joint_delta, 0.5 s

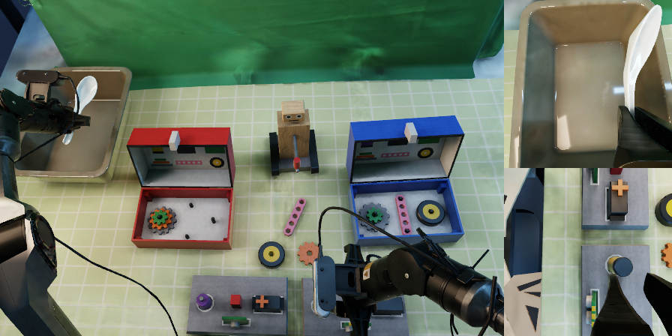R joints 41 81 -43 28 42 -70, 168 -61 86, 0 42 -91, 100 1 1, 34. L joints 25 121 -108 -19 53 37, 510 475 140, 53 -3 -85, -9 -100 -2, 10. Camera -2 5 851, 49 10 -87, 5 -100 -8

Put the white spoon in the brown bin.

R500500500500500500501 L521538456507512483490
